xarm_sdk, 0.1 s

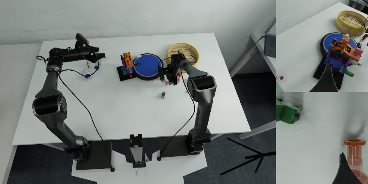R 393 -231 28, 0 2 -100, 99 14 1, 35. L 452 176 266, 47 -75 -46, -80 -58 13, 54. Camera -144 -4 924, 46 -1 -89, -6 -100 -1
right.set_servo_cartesian([393.1, -231.2, 27.6, 179.7, -1.0, 97.8])
right.set_gripper_position(296)
left.set_servo_cartesian([452.1, 176.1, 266.1, 164.4, -61.2, -40.4])
left.set_gripper_position(464)

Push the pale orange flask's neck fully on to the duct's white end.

right.set_servo_cartesian([389.2, -231.7, 20.7, 180.4, -0.2, 98.1])
right.set_gripper_position(304)
left.set_servo_cartesian([451.9, 176.0, 266.1, 164.5, -61.1, -40.5])
left.set_gripper_position(469)
